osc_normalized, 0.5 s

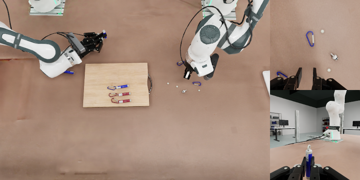R 256 -145 87, -64 77 0, 77 64 0, 13. L 459 284 69, 1 3 -100, 92 -39 0, 27. Camera 872 23 1030, -32 0 -95, -1 100 0

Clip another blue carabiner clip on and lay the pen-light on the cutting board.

[0.000, 0.000, 0.000, 0.000, 0.000, 0.000, 1.00, 0.103, 0.225, -0.092, -0.014, 0.008, 0.345, 0.39]
